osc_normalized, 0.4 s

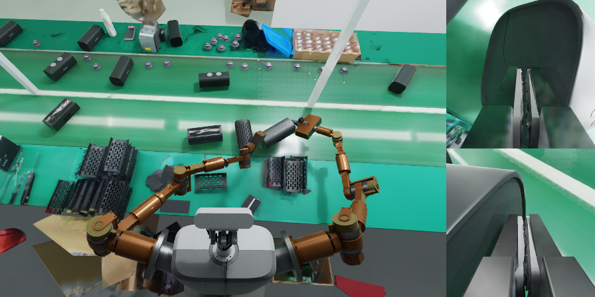R 754 -424 124, 59 70 -41, 77 -64 1, 0. L 617 -215 113, 57 -42 -71, 56 -44 71, 1. Camera -94 -7 1410, 46 1 -89, 0 -100 -1

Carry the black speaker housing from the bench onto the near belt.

[0.026, 0.006, -0.129, -0.003, 0.001, 0.035, 0.99, 0.000, -0.014, -0.129, -0.004, 0.000, 0.023, 0.95]
